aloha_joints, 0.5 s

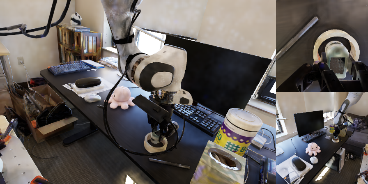R joints -33 27 6 -126 -9 155 -7, 495 -248 63, 0 -3 -100, 21 98 -3, 37. Camera 60 -447 474, 72 54 -44, 64 -76 13
[-0.574, 0.476, 0.107, -2.206, -0.154, 2.705, -0.121, 0.42]

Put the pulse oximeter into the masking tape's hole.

[-0.590, 0.493, 0.130, -2.166, -0.104, 2.666, -0.174, 0.01]
